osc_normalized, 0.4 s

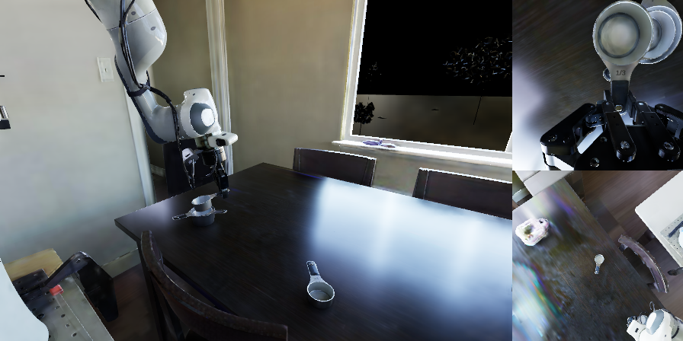R 585 171 123, 12 -13 -98, 45 89 -7, 23. Camera 69 -423 478, 71 62 -33, 65 -76 -1

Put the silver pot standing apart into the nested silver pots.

[-0.001, 0.003, -0.002, -0.002, -0.001, 0.003, 1.00]
